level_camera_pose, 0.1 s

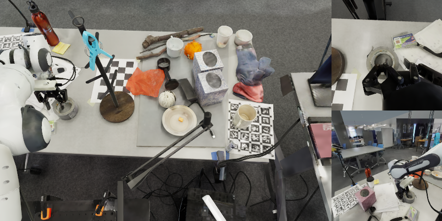R -525 965 499, 0 87 -49, -100 -1 -1, 60. Camera 997, 0 89 45, 100 0 0
R369741375500587451400499499060

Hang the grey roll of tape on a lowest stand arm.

R369741373500587451400500499020
